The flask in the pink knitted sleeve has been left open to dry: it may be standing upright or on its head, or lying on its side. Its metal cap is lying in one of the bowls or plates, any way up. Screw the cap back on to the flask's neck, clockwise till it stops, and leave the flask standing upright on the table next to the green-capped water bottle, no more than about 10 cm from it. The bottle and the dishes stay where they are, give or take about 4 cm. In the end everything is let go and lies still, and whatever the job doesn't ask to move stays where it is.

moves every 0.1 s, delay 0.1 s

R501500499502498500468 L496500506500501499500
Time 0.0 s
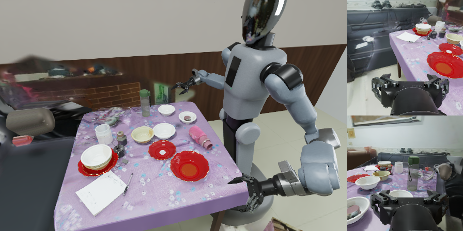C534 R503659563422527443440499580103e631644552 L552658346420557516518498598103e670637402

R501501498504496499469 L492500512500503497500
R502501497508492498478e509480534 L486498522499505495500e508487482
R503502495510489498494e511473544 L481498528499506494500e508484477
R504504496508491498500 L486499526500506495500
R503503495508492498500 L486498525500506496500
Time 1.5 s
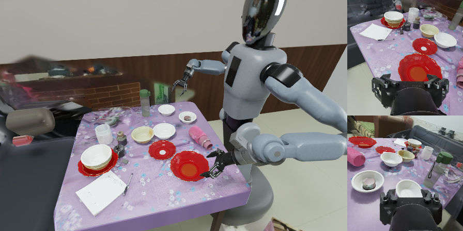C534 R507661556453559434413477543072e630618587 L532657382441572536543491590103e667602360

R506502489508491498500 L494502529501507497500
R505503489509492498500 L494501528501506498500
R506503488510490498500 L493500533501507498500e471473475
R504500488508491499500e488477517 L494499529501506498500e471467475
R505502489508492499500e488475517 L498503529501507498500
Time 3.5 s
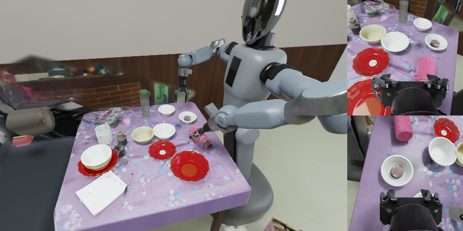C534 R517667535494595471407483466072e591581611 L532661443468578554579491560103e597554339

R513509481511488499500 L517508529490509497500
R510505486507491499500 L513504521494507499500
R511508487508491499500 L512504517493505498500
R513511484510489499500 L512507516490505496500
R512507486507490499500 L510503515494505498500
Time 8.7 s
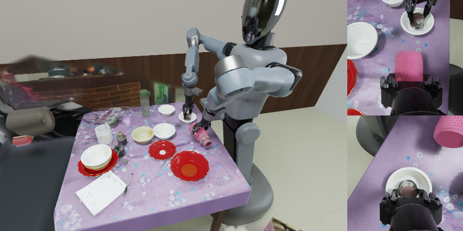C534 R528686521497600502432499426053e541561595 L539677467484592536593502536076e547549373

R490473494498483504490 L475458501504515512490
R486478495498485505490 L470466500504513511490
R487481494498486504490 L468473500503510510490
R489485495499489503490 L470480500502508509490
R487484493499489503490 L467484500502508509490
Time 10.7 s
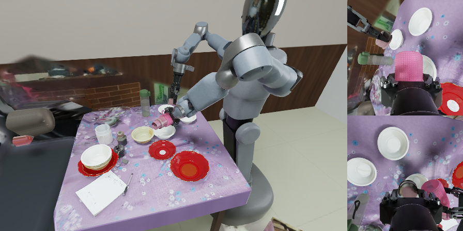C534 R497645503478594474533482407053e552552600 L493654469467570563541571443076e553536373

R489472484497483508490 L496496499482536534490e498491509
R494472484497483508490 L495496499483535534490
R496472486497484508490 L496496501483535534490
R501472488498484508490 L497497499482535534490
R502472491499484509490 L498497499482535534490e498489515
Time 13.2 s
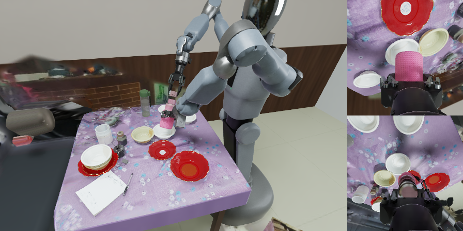C534 R498623484475584451585495447053e564515585 L492653468465567565407465486076e551529381

hold
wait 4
R499503499
R499505499
R500508500
R500506500e498492491
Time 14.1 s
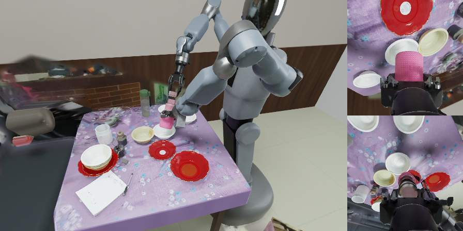C534 R497624484475583451585494447053e563514584 L492653468465567565408465486076e551529381

R500506500501500501490e498490489
R500508501
R501509499
R501509498
R500507497
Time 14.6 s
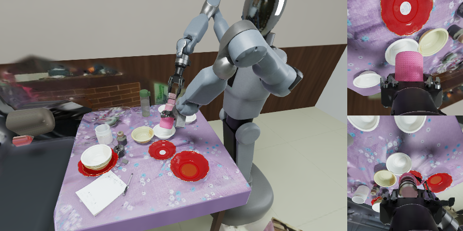C534 R497627483474583451585496447053e561512581 L492653468465567565408465486076e551529381

R499507497
R498506497
R500500500 L501499502
R500500500
hold
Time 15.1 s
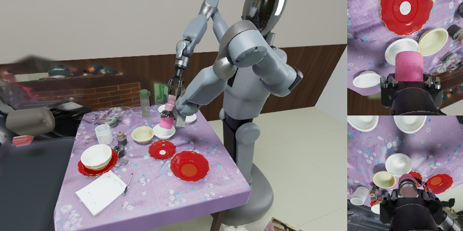C534 R497629483474584452585496447053e559512580 L491653468465567565408464486076e551529381

hold
hold
hold
R499503498
R498505497
R499504498
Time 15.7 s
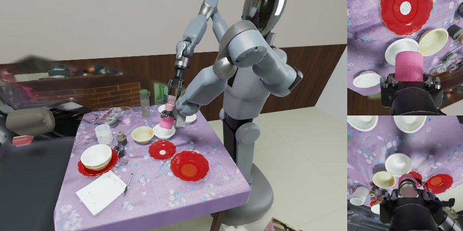C534 R497630482474583452585496447053e558513580 L492653468465567565408465486076e551529381

R499504498
R498505497
R498505497
R498505497
R498505497
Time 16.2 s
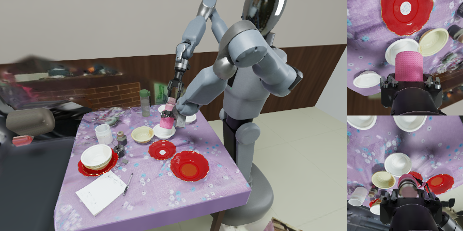C534 R496632481474583451585496447053e555513578 L492653468465567565407465486076e551529381

R498504499
R498504499 L500498502
R497506498 L500498503
R500500500 L500497503
R500500500 L501496505
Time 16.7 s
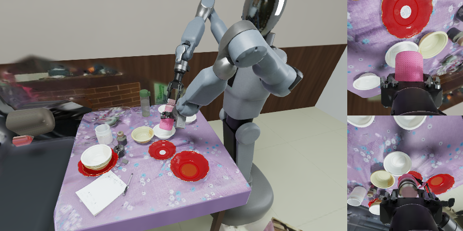C534 R496633479474583451585496448053e552513577 L491654467464568564407465486075e551529381

L501496505
L500497504
L500496505
L501496505
R500501500496512493490 L501496505
R500501500492525485490 L501496505
R500500500500500500490 L500496504
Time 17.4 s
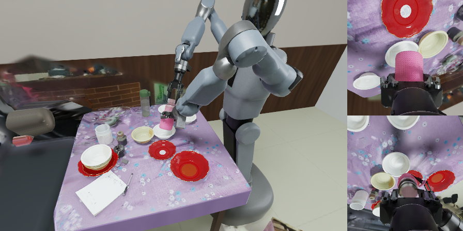C534 R496633479474583451577488437053e552513577 L492654467465568564407465486076e551529381

R500500500500500500490 L499496504
R501500500497509494490 L500498501
R501500500499503498490
hold
hold
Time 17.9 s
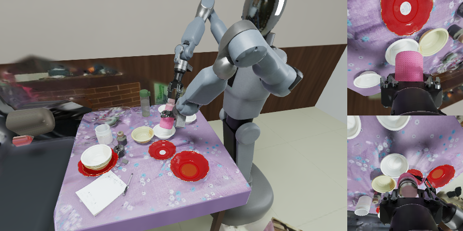C534 R496633479473583451573484433052e552515578 L492653468465567565407464487076e551529381

R501500499496512492490
R501500499493525485490
R500501499492528484490
R500501498492528484490e497509507
R501501499491528483490e497511509
R501501498491528483490
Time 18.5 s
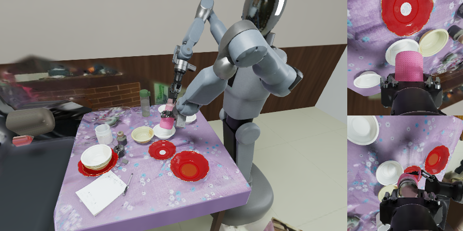C534 R497634480473584453528460413052e552516580 L492653468465567565407465486076e551529381

R501501499492528483490
R501501498492528483490
R501500499491528483490e498515512
R501499499491528483490e499518515 L499499502
R500500500500500500490
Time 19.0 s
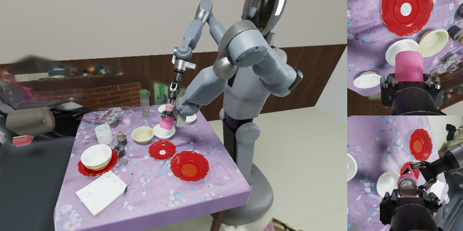C534 R498635480474585453466447422053e551520583 L492654468465568565407465487076e551529381

R500500500500500500460
R502500501498508494460
R502500501499503498460
hold
R502500500
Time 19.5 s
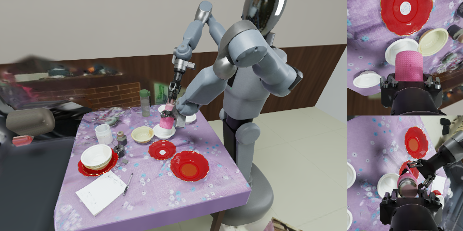C534 R498635480474585454460447425053e551522584 L492653468465567565408464486076e551529381

R502501499
R502501499
R502499500
R503497501
R503496502
R502496501 L500502497
R502497500 L499503496
R501498499 L499503496
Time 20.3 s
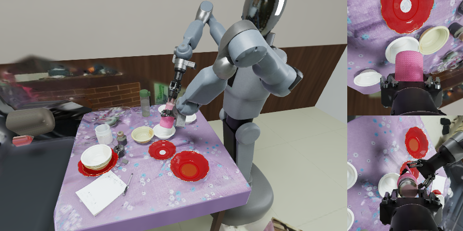C534 R498634481474585454460447425053e552522585 L492652470465566566407465487076e551529381

R501498499 L499503495
R501498499 L499503495
R501498499 L499503495
R501498499 L498503495
R501498498 L498503495
R501498498 L498503495
R495499503502499499490 L494505501501499498490
R489500507504499498490 L489507506503498497490
R480500512508499496490 L480508514507498497490
R475501515510499495490 L476510520509498495490e484536495
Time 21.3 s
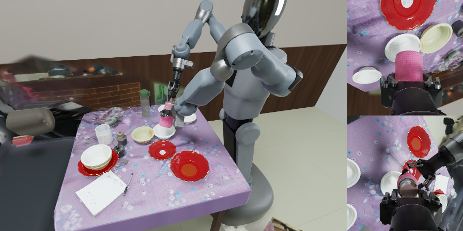C534 R496634484477588458459452423053e551521583 L490653473467564569406468485076e549533381

R475500513509500497490 L476509517508498496490e487535494
R475500513509500497490 L476508517508498496490
R473500516510499496490 L474508520510497495490
R474500515509499496490e483498481 L475508518509497496490
R474500514509499496490e482500480 L475508518508498496490
